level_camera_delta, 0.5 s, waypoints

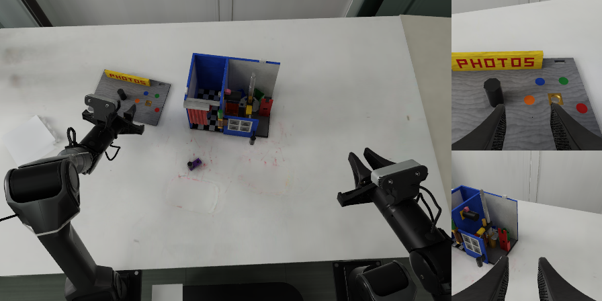R 262 653 227, -28 38 88, 95 1 30, 25. L -268 898 457, 24 48 84, 96 0 -27, 38. Camera 957, 1 94 35, 100 -1 0

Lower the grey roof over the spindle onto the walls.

R500500500500500500501 L464508509499497501499
